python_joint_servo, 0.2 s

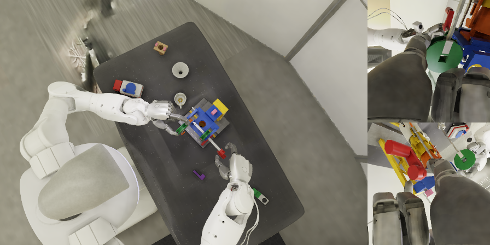R joints 108 -51 -21 82 -64 17 11, 537 -127 280, -12 55 -83, -97 -23 -1, 40, tips -51 -73 197, -48 -121 197, -23 -77 97, -4 -81 91, 15 -88 82. L joints 23 -46 49 111 -105 -25 2, 446 44 268, 41 -87 -29, 80 19 57, 55, tips -50 67 200, -49 135 199, -21 75 100, -1 76 94, 18 83 84. Camera 385 -87 1322, 8 14 -99, 87 -50 0
right.servo_j([1.893, -0.884, -0.361, 1.428, -1.114, 0.293, 0.195])
right.gripper.move(0.040)
right.move_thumb(-0.051, -0.073, 0.197)
right.move_index(-0.048, -0.121, 0.197)
right.move_middle(-0.023, -0.077, 0.097)
right.move_ring(-0.004, -0.081, 0.091)
right.move_little(0.015, -0.088, 0.082)
left.servo_j([0.399, -0.805, 0.852, 1.942, -1.835, -0.429, 0.026])
left.gripper.move(0.055)
left.move_thumb(-0.050, 0.067, 0.200)
left.move_index(-0.049, 0.135, 0.199)
left.move_middle(-0.021, 0.075, 0.100)
left.move_ring(-0.001, 0.076, 0.094)
left.move_little(0.018, 0.083, 0.084)

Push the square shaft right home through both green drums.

right.servo_j([1.887, -0.882, -0.364, 1.432, -1.116, 0.285, 0.188])
right.gripper.move(0.039)
left.servo_j([0.404, -0.805, 0.853, 1.943, -1.832, -0.423, 0.024])
left.gripper.move(0.013)
left.move_thumb(-0.050, 0.066, 0.200)
